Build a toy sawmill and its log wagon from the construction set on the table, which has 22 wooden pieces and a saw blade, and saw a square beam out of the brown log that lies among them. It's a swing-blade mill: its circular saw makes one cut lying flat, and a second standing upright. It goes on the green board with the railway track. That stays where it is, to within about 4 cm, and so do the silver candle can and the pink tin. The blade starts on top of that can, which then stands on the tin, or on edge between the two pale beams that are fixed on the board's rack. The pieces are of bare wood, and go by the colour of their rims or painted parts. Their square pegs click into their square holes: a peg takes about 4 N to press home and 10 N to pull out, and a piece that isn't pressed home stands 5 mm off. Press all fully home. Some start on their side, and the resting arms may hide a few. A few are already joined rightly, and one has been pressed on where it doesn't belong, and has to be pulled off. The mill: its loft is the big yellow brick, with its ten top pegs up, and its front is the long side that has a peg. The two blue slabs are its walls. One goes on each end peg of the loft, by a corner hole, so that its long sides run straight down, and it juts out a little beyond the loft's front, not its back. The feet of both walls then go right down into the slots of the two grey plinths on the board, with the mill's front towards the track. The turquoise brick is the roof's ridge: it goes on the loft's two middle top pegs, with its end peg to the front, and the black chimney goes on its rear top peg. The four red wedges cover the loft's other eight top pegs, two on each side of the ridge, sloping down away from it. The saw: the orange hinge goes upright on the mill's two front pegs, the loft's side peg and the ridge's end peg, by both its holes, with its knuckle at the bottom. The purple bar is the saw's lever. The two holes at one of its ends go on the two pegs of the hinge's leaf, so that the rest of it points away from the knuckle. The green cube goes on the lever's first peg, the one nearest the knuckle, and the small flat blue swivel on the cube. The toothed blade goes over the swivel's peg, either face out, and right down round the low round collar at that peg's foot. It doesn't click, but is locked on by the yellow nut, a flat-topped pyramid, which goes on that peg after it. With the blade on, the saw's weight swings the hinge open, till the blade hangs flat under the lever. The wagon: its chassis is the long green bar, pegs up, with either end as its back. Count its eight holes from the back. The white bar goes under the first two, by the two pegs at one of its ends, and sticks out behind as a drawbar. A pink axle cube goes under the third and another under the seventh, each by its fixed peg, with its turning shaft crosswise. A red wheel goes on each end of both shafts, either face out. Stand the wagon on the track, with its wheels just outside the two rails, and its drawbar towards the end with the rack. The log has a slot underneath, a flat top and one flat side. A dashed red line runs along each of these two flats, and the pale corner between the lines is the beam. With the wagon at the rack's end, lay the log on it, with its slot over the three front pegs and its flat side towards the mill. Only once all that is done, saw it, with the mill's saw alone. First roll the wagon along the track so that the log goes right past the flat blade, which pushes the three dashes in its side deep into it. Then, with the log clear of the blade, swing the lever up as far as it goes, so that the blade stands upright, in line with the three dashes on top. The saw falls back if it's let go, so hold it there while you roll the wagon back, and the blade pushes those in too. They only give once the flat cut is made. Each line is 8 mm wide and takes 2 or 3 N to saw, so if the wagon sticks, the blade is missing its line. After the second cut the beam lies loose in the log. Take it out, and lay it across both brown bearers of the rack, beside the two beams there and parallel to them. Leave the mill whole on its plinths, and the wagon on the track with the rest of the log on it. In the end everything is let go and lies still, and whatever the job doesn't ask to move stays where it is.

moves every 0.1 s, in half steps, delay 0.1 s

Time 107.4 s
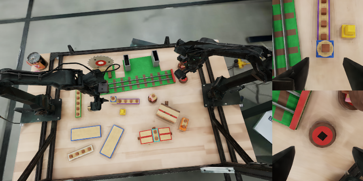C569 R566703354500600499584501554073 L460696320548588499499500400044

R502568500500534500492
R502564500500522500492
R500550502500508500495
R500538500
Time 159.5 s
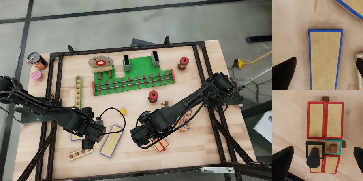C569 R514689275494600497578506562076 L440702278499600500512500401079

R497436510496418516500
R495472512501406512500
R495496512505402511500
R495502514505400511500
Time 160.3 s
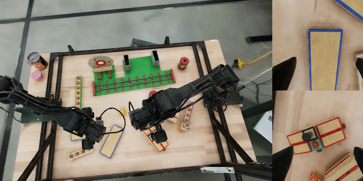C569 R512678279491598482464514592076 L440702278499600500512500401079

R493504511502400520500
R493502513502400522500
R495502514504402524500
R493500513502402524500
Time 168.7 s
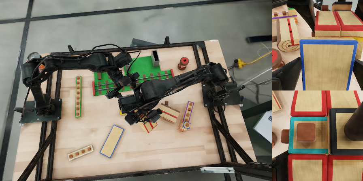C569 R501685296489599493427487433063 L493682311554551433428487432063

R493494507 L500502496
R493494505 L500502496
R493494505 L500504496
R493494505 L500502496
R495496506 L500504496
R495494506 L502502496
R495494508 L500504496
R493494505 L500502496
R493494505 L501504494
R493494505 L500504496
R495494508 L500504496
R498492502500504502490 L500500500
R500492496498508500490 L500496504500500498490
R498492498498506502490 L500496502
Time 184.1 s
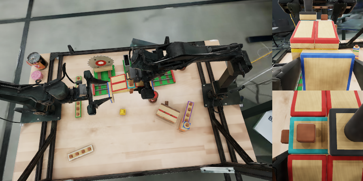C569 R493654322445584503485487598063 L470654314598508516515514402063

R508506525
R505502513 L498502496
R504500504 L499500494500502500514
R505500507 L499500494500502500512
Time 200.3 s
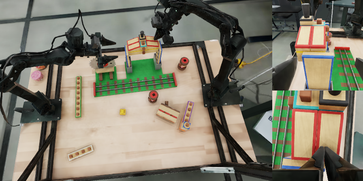C569 R521667389454588490482501598000 L473665372596523516516501401076

R508522503497500494500
R506522503499502494500
R506522503499502494500
R506518503497502494500
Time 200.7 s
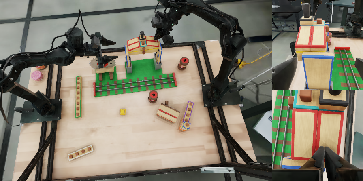C569 R521667389454588490481501598000 L473665372596523516516501401076

R506518503497500494500
R504518502499500494500
R504518502499500494500
R506518503497502494500
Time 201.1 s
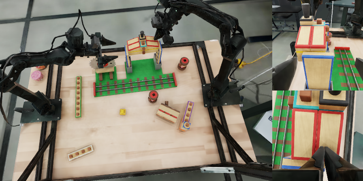C569 R521667389454588490481501598000 L473665372596523516516501401076

R506516501496502496500
R506516503
R506518503
R504518500499500494500
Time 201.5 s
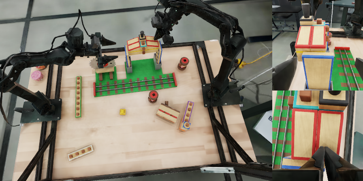C569 R521667389454588490482502598000 L473665372596523516516501401076

R506520503499502494500
R504518502499500494500
R506518503497502494500
R506516503497500494500
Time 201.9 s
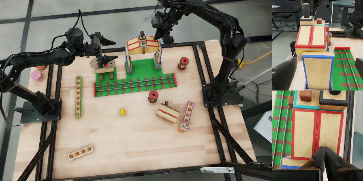C569 R521667389454588491481501598000 L473665372596523516516501401076

R506516503499502494500
R504518502
R504520502497502494500
R506518503497500494500
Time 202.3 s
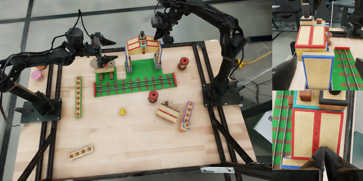C569 R521667389455589491482501598000 L473665372596523516516501401076

R506518503
R504516502
R506518503
R506516503
R506518503
R506520503
R504518502
R504518502
R504518500
R504518498
R504516496496500496500
R504518496
R505518494494500495500
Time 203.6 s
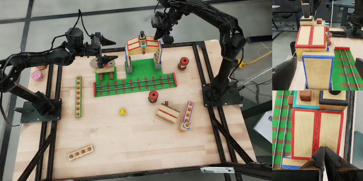C569 R521667389455589490482501598000 L473665372596523516516501401076

R503514494494500495500
R503516494494500495500
R503516494496498496500
R503516494496498496500
R503518494496500496500
R502518496496500496500
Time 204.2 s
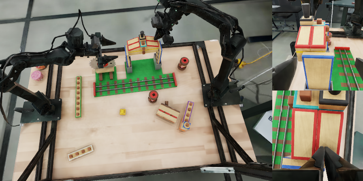C569 R521667389455589490481501598000 L473665372596523516516501401076

R503516494494500495500
R503516494495500493500
R502518496497500494500
R503516494496500496500
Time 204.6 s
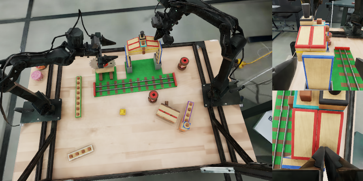C569 R521667389455589490481502598000 L473665372596523516516501401076

R502516496496500496500
R502516496494498495500
R502516496494498495500
R503518494496500496500
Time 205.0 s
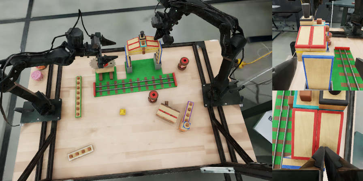C569 R521667389455588490481502598000 L473665372596523516516501401076

R501516494
R503518494497500494500
R503516494495498493500
R502516496496500496500
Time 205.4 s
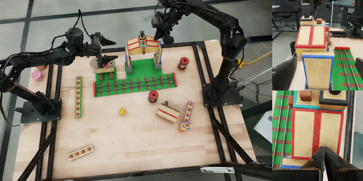C569 R521667389455589490482501598000 L473665372596523516516501401076

R502516496
R503518494494500495500
R502516496494498495500
R502516496496500496500
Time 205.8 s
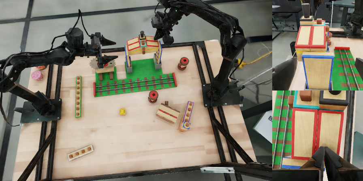C569 R521667389454588490482501598000 L473665372596523516516501401076

R502516496496500496500
R503518494497500494500
R502516496496500496500
R501516494496498496500
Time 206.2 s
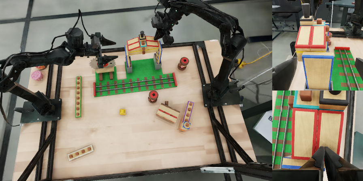C569 R521667389454589490482501598000 L473665372596523516516501401076

R503516494494498495500
R502516496494500495500
R502518496496500496500
R502516496496500496500
R503518494497500494500
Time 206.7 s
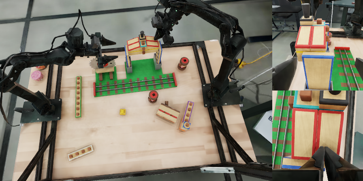C569 R521667389454588490481502598000 L473665372596523516516501401076

R500516496497500494500
R502516496496498496500
R503516494494498495500
R502516496494500495500
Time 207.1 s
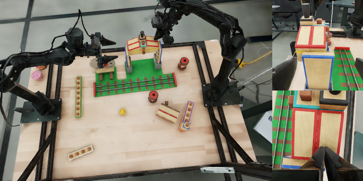C569 R521667389455589490482502598000 L473665372596523516516501401076

R502516496
R503518494496500496500
R502516496496500496500
R502516496497500494500
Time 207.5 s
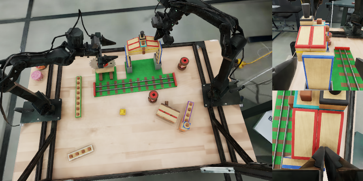C569 R521667389454588490481502598000 L473665372596523516516501401076

R500516496496500496500
R505522494495500493500
R509528493493500491500
R509530489491500489500
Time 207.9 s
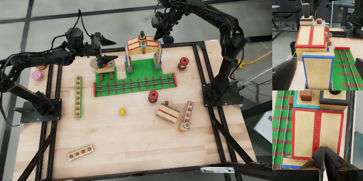C569 R521667389455589490481502598000 L473665372596523516516501401076

R507530487491498489500
R509528491493498489500
R509524493495500491500
R508522499497502492500
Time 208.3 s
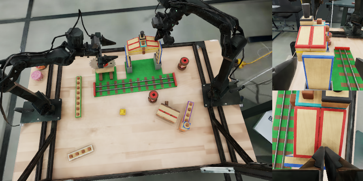C569 R522667388455589490482502598000 L473665372596523516516501401076

R508522505497502492500
R507520507499502494500
R507518509501502494500
R502518500498500496500
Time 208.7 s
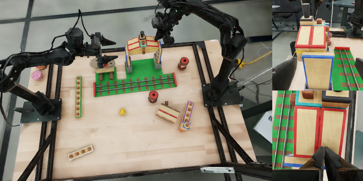C569 R522667388456589490482502598000 L473665372596523516516501401076

R499516492494498497500
R501516494494500495500
R503518492495500493500
R503520490493498493500
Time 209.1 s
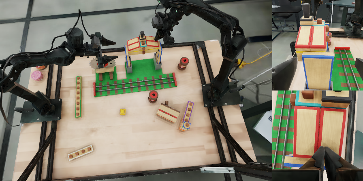C569 R522667388455589490482502598000 L473665372596523516516501401076

R503518490494498495500
R504518496497500494500
R506520499497502494500
R506518501497502494500
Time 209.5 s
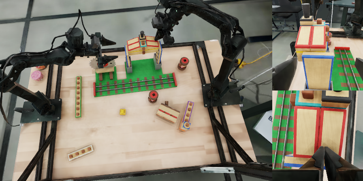C569 R522667388455589490482502598000 L473665372596523516516501401076

R506520499497500494500
R506518499497500494500
R506518499497500494500
R504520498497500494500
R504520498497500494500
R506518497497500494500
R506518497497500494500
R504520496495500493500
R504520498495500493500
R506518499497500494500
R506520499497500494500
R504518498497500494500
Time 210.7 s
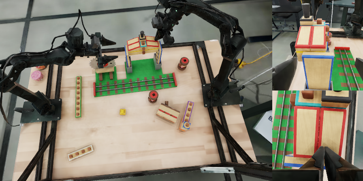C569 R522667388456589489482503598000 L473665372596523516516501401076

R506518499497502494500
R502502498500500500500
R500486498502500504500
R498478500502498504500
R496474500502498504500
R507476491502502496500
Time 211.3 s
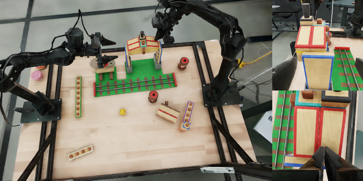C569 R522667388456589489482504598000 L473665372596523516516501401076

R516482483503506490500
R516492483501506488500
R513496487503506490500
R511498487503504490500
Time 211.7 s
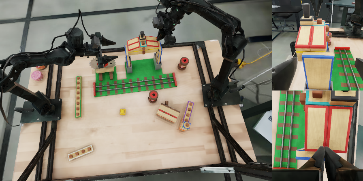C569 R524664385461592491484503599000 L473665372596523516516501401076

R511500487501502492500
R509500491501502494500
R507500493500502496500
R507502493501504494500
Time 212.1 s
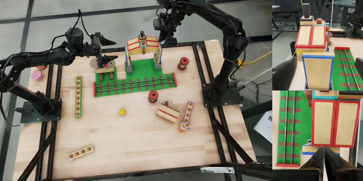C569 R526664383465593492485503599000 L473665372596523516516501401076

R507500491501504494500
R507500493
R504500496
hold
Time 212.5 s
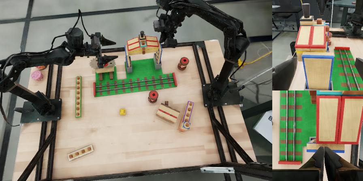C569 R527664381469595493487503599000 L473665372596523516516501401076

hold
hold
R500508500
R500518500
R500526500
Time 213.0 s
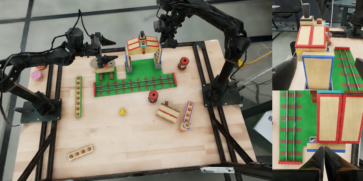C569 R527665381469595493487503599000 L473665372596523516516501401076

R500526500
R500520500
R500516500
R500510500
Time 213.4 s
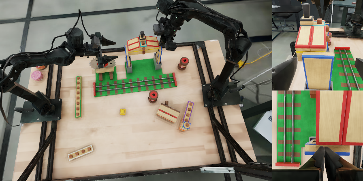C569 R527670381469595493487503599000 L473665372596523516516501401076

R500504500
R504508500498502496500
R506516499499500492500
R508520499497500492500
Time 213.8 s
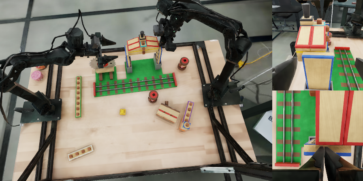C569 R528671381470595493488503599000 L473665372596523516516501401076

R508522499497500492500
R506520497495502491500
R506522497495502491500
R508528499495500491500
R508528497495500491500
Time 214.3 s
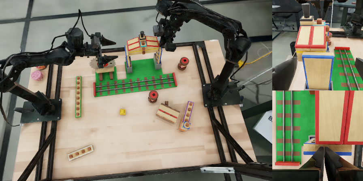C569 R528671381470595493488503599000 L473665372596523516516501401076

R508526499495500491500
R508524497495500491500
R510524497495500489500
R513526495495502489500
R511528495495502489500
R511528495493502489500
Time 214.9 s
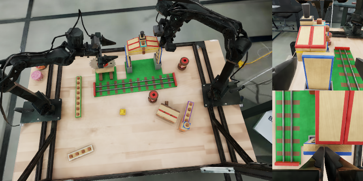C569 R528671381470595494488502599000 L473665372596523516516501401076

R511528495495500489500
R512526497495500491500
R511526495495500491500
R511526495493500491500
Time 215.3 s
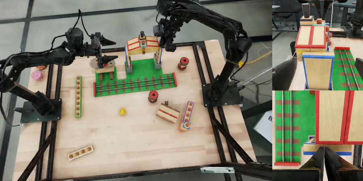C569 R528671381470595494488502599000 L473665372596523516516501401076

R511526495493500489500
R510526497495500489500
R510526497495500491500
R511526495495502491500
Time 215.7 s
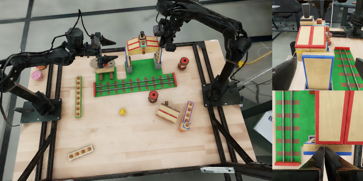C569 R528671381470595494488503599000 L473665372596523516516501401076

R511526495495502489500
R511526495495500489500
R510526497495500491500
R511526495493500491500
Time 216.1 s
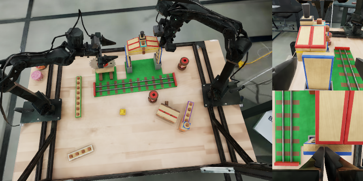C569 R528671381470595494488502599000 L473665372596523516516501401076

R511526495495500489500
R510526497495500489500
R511526495495500489500
R511526495493500491500
